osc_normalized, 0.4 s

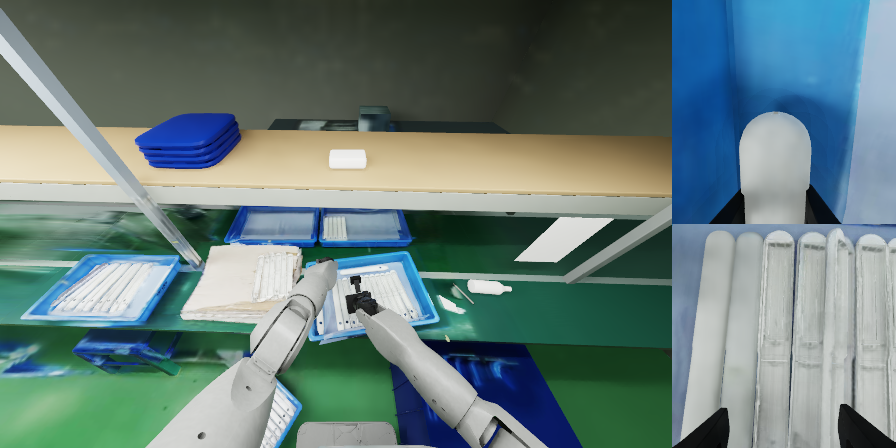R 556 -27 132, 57 11 -81, 20 -98 0, 51. L 665 146 44, 10 25 -96, 13 -96 -24, 26. Base. Camera 156 61 981, 71 -1 -70, 0 -100 0

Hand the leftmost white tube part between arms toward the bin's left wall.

[-0.014, -0.007, -0.004, 0.008, 0.005, 0.004, -0.15, -0.010, 0.008, -0.046, 0.000, 0.000, 0.000, 0.58, 0.000, 0.000, 0.000]
